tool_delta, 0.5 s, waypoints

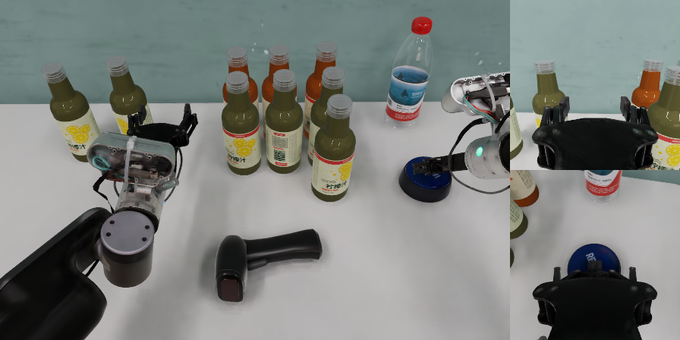R 279 529 489, -10 77 63, 99 0 15, 0. L -164 430 526, 2 1 100, 100 0 -2, 66. Camera 588, -3 73 68, 100 4 0

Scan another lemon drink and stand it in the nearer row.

R500500500 L505424552502501500501
